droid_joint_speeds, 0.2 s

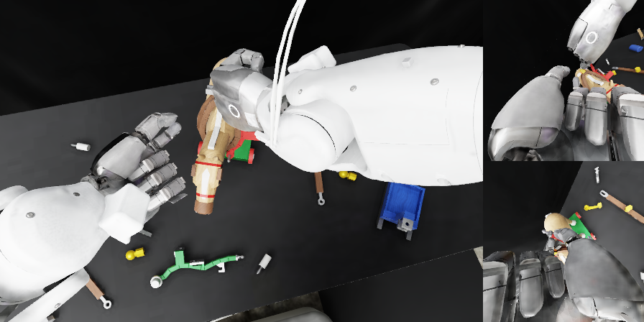R joints 137 -10 -59 97 -122 1 -17, 560 -37 273, 79 -28 -55, -32 -95 1, 8, tips -36 -92 189, -34 -105 190, -18 -80 94, 2 -81 88, 23 -81 82. L joints 137 -54 -49 121 80 -25 4, 472 87 343, 60 -80 3, 3 -2 -100, 19, tips -38 85 193, -37 111 193, -17 77 97, 3 78 91, 24 78 85. Camera 265 36 727, 33 -7 -94, -21 -98 0

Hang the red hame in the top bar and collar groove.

[-0.04, -0.06, 0.01, 0.06, -0.01, 0.02, -0.20, 1.00, 0.000, 0.000, 0.000, 0.000, 0.000, 0.000, 0.000, 0.000, 0.000, 0.000, 0.000, 0.000, 0.000, 0.000, 0.000, 0.00, 0.00, 0.00, 0.00, 0.00, 0.00, 0.00, 0.78, 0.000, 0.000, 0.000, 0.000, 0.000, 0.000, 0.000, 0.000, 0.000, 0.000, 0.000, 0.000, 0.000, 0.000, 0.000]
